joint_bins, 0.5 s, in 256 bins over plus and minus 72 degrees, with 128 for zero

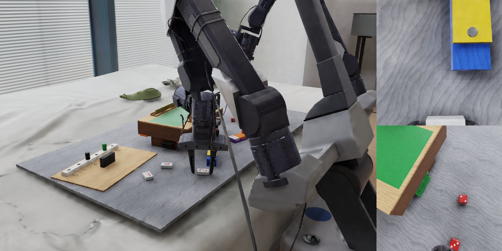R joints 24 96 -56 10 -4 -12, 332 -192 142, 21 21 -95, 53 -84 -7, 0. L joints -27 109 -17 -31 7 38, 191 219 33, 7 -11 -99, -88 -48 -1, 39. Camera -256 941 436, 54 -78 -32, -82 -57 0

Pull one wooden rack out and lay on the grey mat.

132 134 125 117 142 105 0 125 104 122 159 128 126 53
